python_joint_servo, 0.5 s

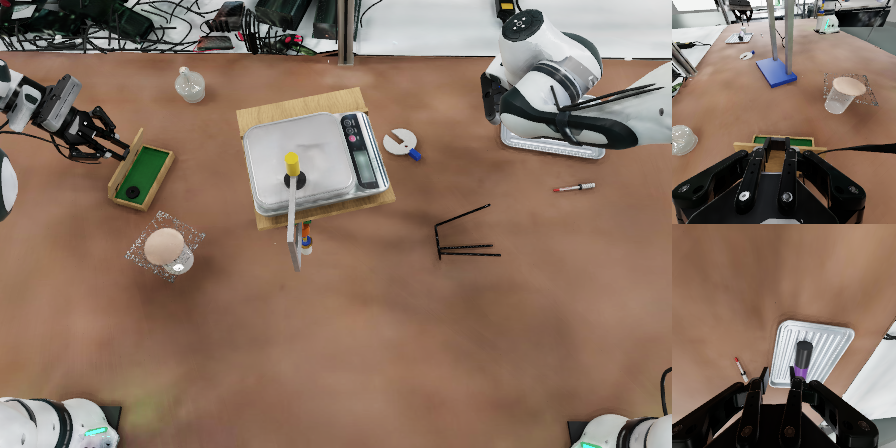R joints 0 39 18 -90 -43 118 -52, 690 -439 113, 9 -41 -91, 100 4 8, 37. L joints -15 40 36 -98 -60 92 148, 588 513 119, -14 -72 -68, -98 20 -1, 26. Camera 3 0 1023, 42 2 -91, 3 -100 -1
right.servo_j([0.000, 0.679, 0.321, -1.565, -0.751, 2.065, -0.906])
right.gripper.move(0.037)
left.servo_j([-0.260, 0.699, 0.628, -1.709, -1.052, 1.603, 2.579])
left.gripper.move(0.026)

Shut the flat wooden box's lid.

right.servo_j([0.000, 0.361, 0.389, -1.970, -0.726, 2.174, -0.729])
right.gripper.move(0.030)
left.servo_j([-0.479, 0.579, 0.699, -1.879, -0.968, 1.882, 2.469])
left.gripper.move(0.000)
